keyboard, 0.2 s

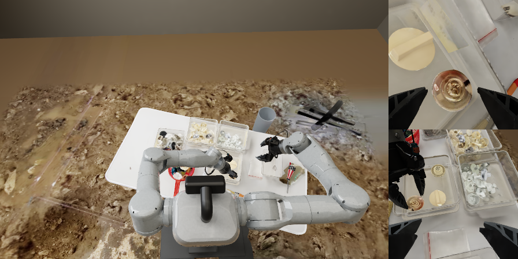R 347 1086 485, -52 82 23, 42 0 91, 78. L 202 1259 413, 53 84 -9, 58 -44 -69, 65. Camera 1302, -2 86 50, 100 2 0

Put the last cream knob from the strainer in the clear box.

L> a3 r19 s1
